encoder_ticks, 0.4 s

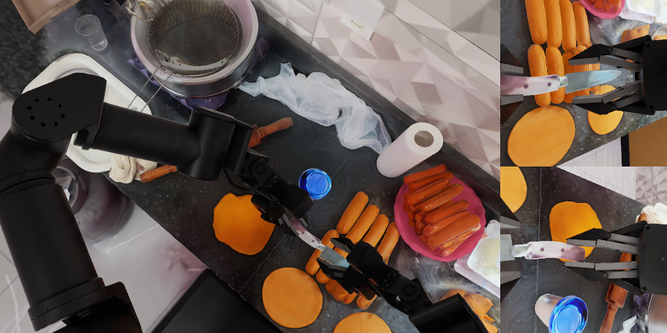R joints -48 -42 65 -123 -36 51 34, 345 30 146, -3 71 -71, 100 4 0, 44. L joints 79 115 50 -119 51 8 -32, 347 124 144, -4 -70 -71, -100 6 0, 22. Camera 204 134 1026, 20 16 -97, 64 -77 0
1501,1564,2787,645,1633,2628,2440,44,2943,3360,2617,696,2629,2144,1681,22

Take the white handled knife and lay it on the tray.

1473,1513,2728,588,1567,2674,2459,43,2920,3227,2591,604,2628,2210,1741,0
